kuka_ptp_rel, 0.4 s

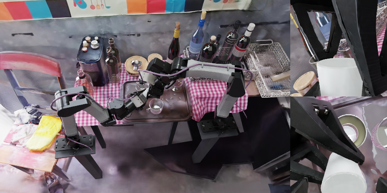R joints 69 93 88 -57 0 -1, 143 -28 222, 17 45 -88, 94 -35 1, 62. L joints -78 100 29 76 -21 28, 150 -11 194, 55 -83 7, -73 -52 -44, 34. Camera -446 76 1081, 54 -7 -84, -13 -99 0

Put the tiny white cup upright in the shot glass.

R: PTP_REL {A1 0.03, A2 -0.09, A3 -0.13, A4 0.05, A5 0.02, A6 0.01}
L: PTP_REL {A1 0.00, A2 0.00, A3 0.00, A4 0.00, A5 -0.06, A6 0.00}
L: GRIP(0.0)
